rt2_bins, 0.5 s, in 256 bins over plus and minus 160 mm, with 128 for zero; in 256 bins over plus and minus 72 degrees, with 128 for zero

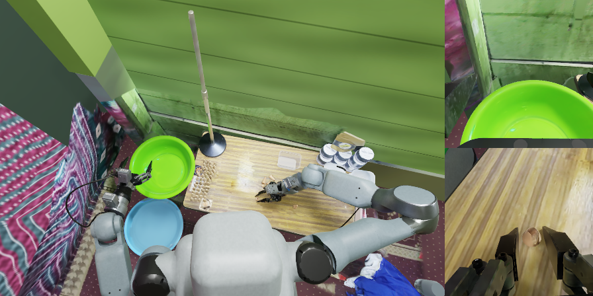R 258 -152 13, -12 70 -70, 98 17 1, 26. L 418 343 234, 93 -24 -28, -24 -97 2, 101. Camera 40 12 1210, 38 -1 -93, -7 -100 -2

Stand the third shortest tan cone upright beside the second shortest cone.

0 130 123 136 128 128 128 189 128 128 128 128 128 128 0
